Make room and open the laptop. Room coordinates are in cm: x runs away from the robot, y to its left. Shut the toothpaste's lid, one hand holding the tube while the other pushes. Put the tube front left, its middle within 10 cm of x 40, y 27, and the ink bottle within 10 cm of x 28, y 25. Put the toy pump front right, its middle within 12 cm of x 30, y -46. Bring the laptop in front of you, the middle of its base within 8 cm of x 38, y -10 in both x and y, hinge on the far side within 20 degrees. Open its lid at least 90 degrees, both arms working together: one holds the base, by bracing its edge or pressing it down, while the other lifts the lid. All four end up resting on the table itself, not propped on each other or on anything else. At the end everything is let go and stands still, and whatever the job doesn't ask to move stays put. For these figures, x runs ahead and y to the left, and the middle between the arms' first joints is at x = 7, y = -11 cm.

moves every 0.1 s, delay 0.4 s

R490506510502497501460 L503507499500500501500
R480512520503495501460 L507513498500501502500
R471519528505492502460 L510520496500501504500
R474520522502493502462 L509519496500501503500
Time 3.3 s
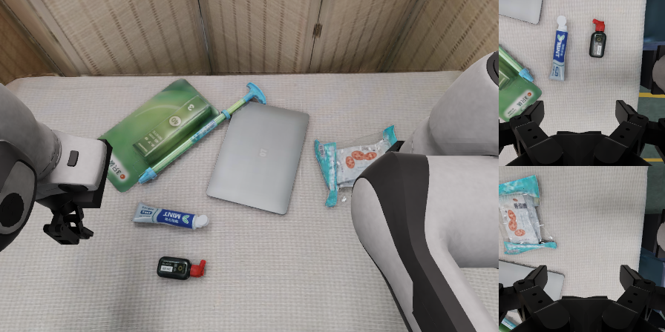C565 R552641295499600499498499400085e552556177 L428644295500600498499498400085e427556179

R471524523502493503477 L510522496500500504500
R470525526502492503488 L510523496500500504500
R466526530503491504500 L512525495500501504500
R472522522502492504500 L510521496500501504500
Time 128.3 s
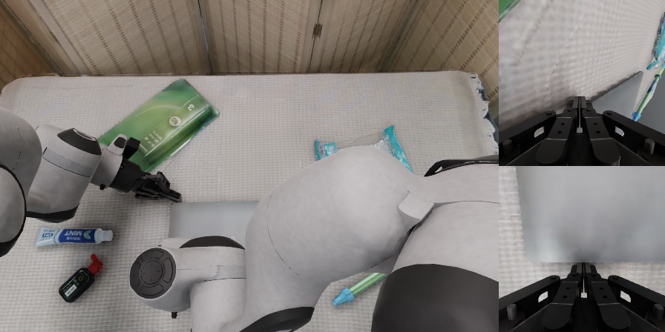C565 R461710265499600500600501501001e540564258 L446711324575564484566425510001e418571269

R509453527524500500499 L501500488497503500499
R509451530520500500499 L501500488497503500499
R509449531518501499499 L501500489497503500499
R509449534516500499499 L501500490497503499499
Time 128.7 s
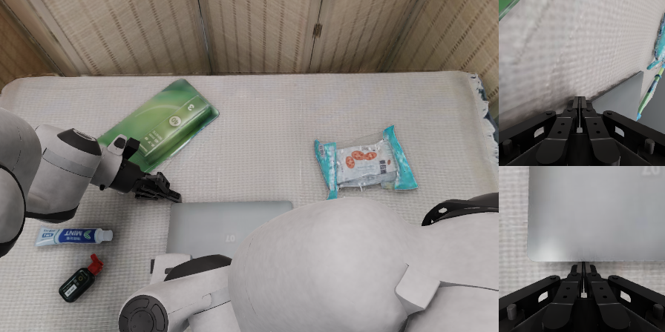C565 R461704265499598519600501502001e536557245 L446711323575564484566425510001e418571269

R509449536516499499499 L501500491497503499499
R508450540517500499499 L501500492497503499499
R508453543516500500499 L501500493497503499499
R508462539514500500499 L502499493497503499499
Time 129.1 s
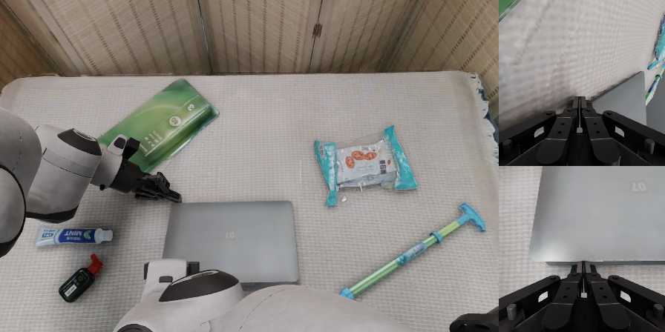C565 R461695267498595530600501501001e534552226 L446711324575564484566425510001e418571269

R509466539511500499499 L502499494496503499499
R510471537509500499499 L502499494496503499499
R500500500500500500499 L500500500500500500499
R500500500
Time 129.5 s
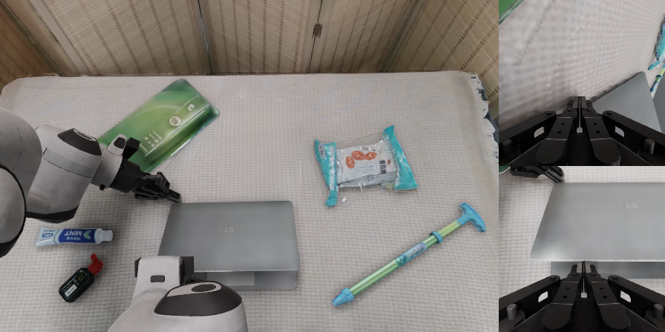C565 R460686272498591540600501502001e535550211 L446711324575564484566426510001e418571269

R501504495
R502504496
R503504496
R503504497
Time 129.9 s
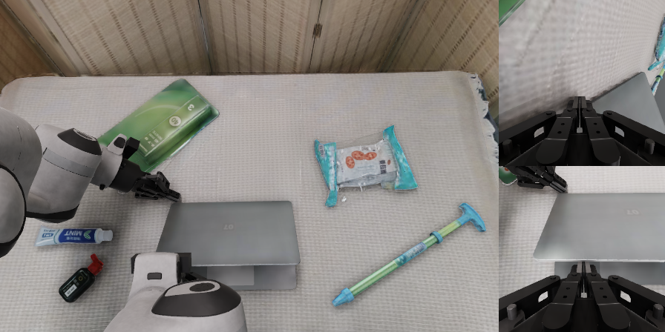C565 R459684274497591542600502503001e535550209 L446711324575565484566426510001e418571269

R503503498
R503503498
R503502499
R504506500500502499499 L501500499498502499499
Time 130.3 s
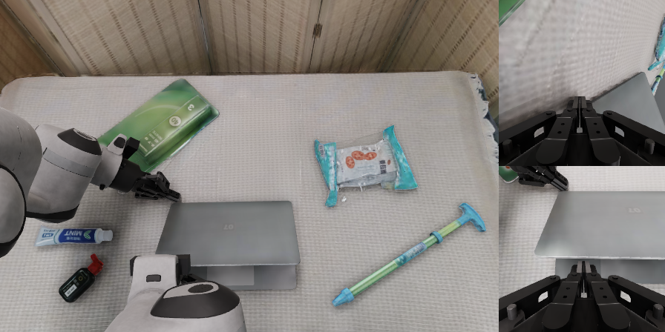C565 R459684273497591542600502503001e535550209 L446711324575565484566426510001e418571269

R506510502501502498499 L502500499496503498499
R507513504500502497499 L502500498496503498499
R509515506499502498499 L502500497496503498499
R507511508499502498499 L502500496496503498499
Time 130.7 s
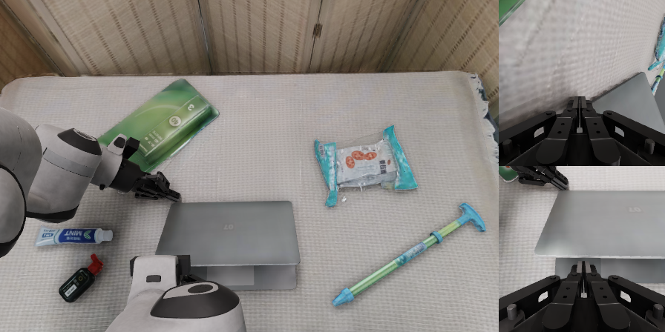C565 R459684273497591542600502503001e535550209 L446711324575565484566426510001e418571269

R507507508 L502500495496503498499
R506500508 L502500495496503498499
R505495508 L502500495496503498499
R507489511502501498499 L502500495496503498499
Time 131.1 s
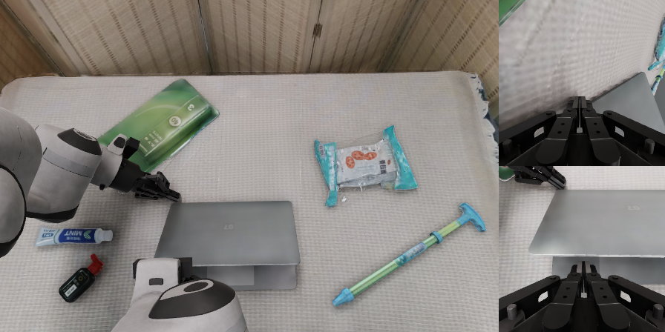C565 R460687273498590543600501503001e534550213 L446711324575565484566426510001e418571269

R509485514503501498499 L502500495496503498499
R511479519505500498499 L502500495496503499499
R512473524507500498499 L502501496496502499499
R512467532509500498499 L502501497496502499499
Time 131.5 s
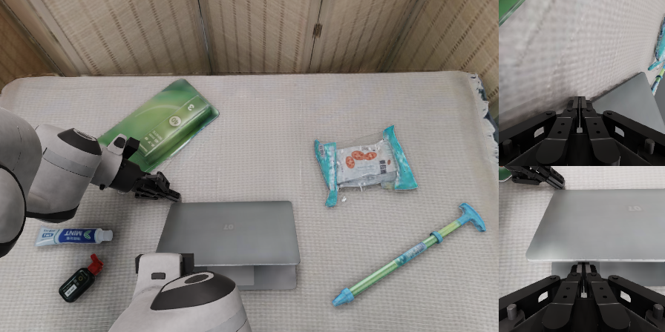C565 R460688275498591542600502502001e534550216 L446711324575564484566426510001e418571269

R513462538510501498499 L502501497496502499499
R513461544510501498499 L502501496497502499499
R513462546509501498499 L502501497497502499499
R513466546507501498499 L502501497497501499499
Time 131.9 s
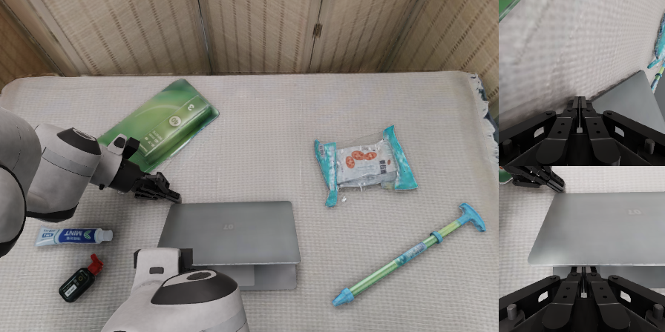C565 R459686276498591542600501502001e535550214 L446711323575564483566425509001e418571269

R513470546505501498499 L502501497497501499499
R513476546501502498499 L502501497497501499499
R513481547499502497499 L502500497497501499499
R513487547496502497499 L502500498497501499499
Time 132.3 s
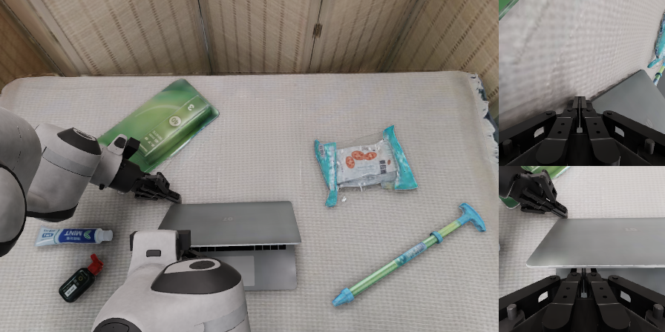C565 R460678286497588548600502502001e535550210 L446711323575564482566425509001e418571270

R511492545493501497499 L502501499
R509496544490501497499
R508498543489501498499
R506500542488501498499
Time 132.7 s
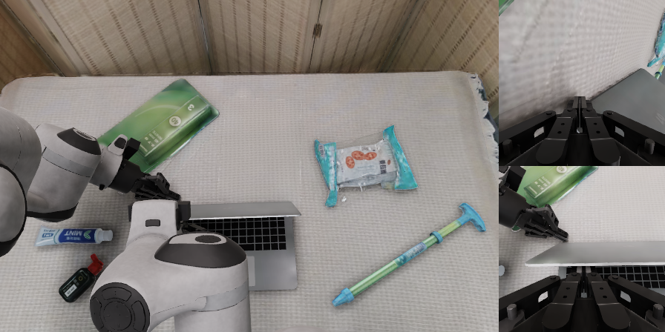C565 R460671297497586551600502502001e536550211 L446711323575563482566425509001e418571270

R505502541487500499499
R504503529489500499499 L500502501
R503503526490500499499 L500502501
R502503522492500499499 L500502502
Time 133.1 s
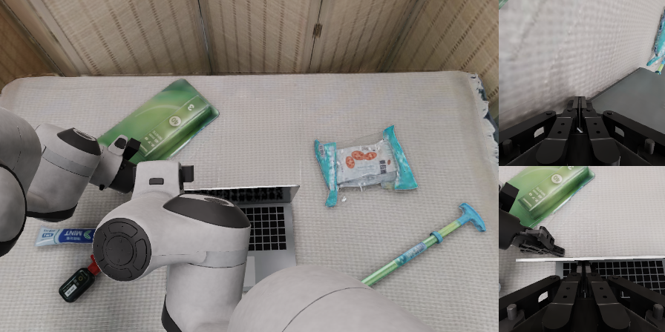C565 R461668309499589545600501501001e537550220 L446710322575563481565425510001e417571270

R502502517493499500499 L500502502
R502501516493499500499 L500502507
R502501515493499500499 L500501511
R502501513493499500499 L500501514
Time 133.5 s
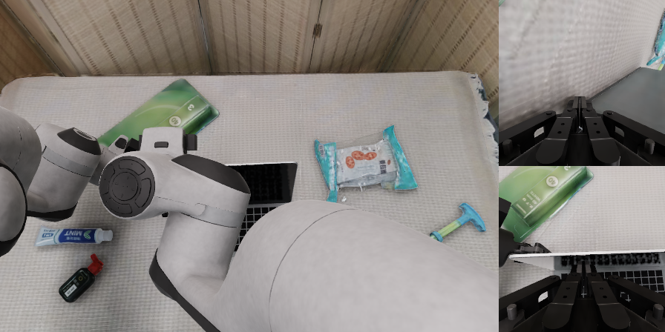C565 R462669319500592538600500500001e538552230 L446710322575563480565425511001e417572270

R502501512494499500499 L500501516
R502500509495499500499 L499502516
R502500508495499500499 L498504518
R503500508495499500499 L497505519
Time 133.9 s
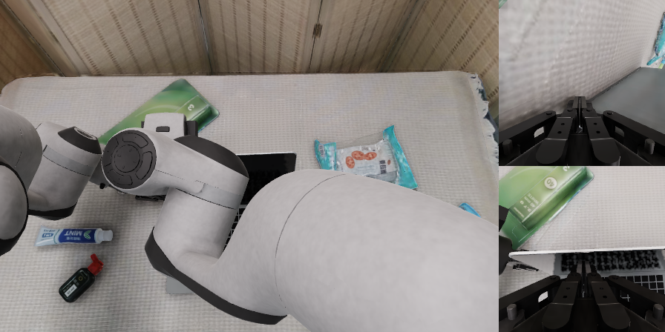C565 R462669324500594534600500500001e539553236 L447710322575562479565425511001e417572270

R503500508495498500499 L497505520
R503500507495498500499 L497505519502499502499
R503499504496499500499 L497505517502499502499
R503498502496499500499 L498505515502499502499
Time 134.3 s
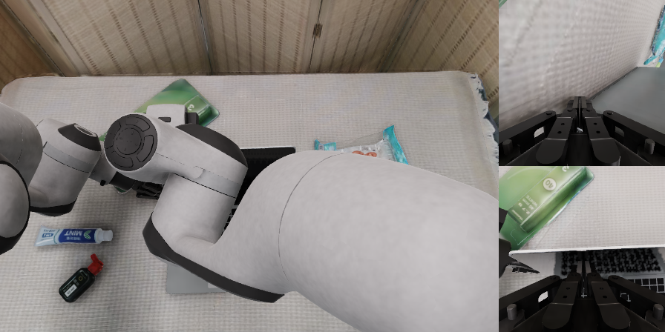C565 R462670327500595532600500500001e539554240 L447710323576561478564424511001e417573271

R502498500497499500499 L498505514502499502499
R502497499497499500499 L498504513502499502499
R502497499497499500499 L497504513502499501499
R502497499497499500499 L497504513503498501499
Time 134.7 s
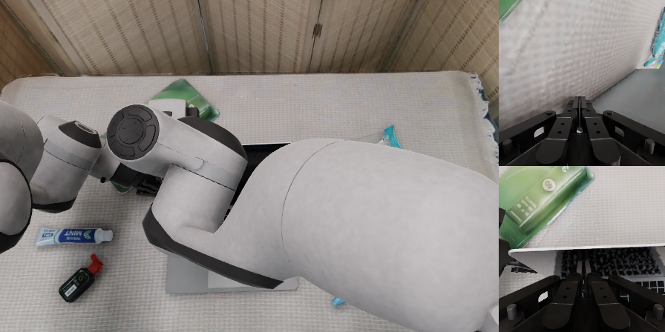C565 R462671329500595531600500500001e539555242 L447710325576561478564424511001e417573272

R502497499497499500499 L497504514503498501499
R502497499497499500499 L497504514503498502499
R502497499497499500499 L497504514503498502499
R502497499 L497504514503498502499
R500497499 L497504514503498502499
R500498498 L497504514503498502499
R500498498 L497505513502498502499
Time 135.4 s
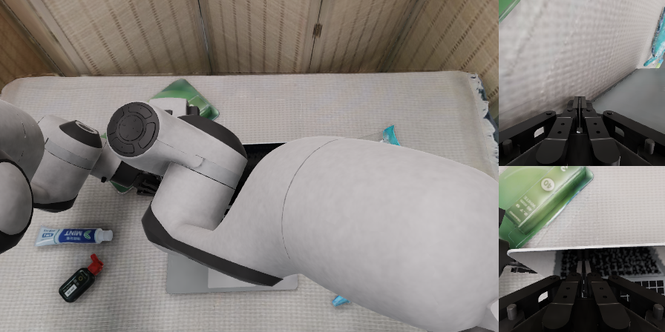C565 R462671329501596529600499500001e539555243 L447710325576561477564424511001e417573272

R500498498 L498505510
R500498498 L500504506
R500498498 L500504504
R500498498 L500503503
